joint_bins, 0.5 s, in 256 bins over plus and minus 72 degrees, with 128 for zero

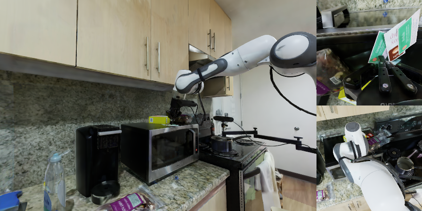R joints -39 9 18 -99 -4 128 7, 648 -256 270, 31 -14 -94, 42 91 1, 0. Camera 327 539 353, 47 -88 4, -88 -47 0

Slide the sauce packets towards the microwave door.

136 133 127 135 116 123 159 1
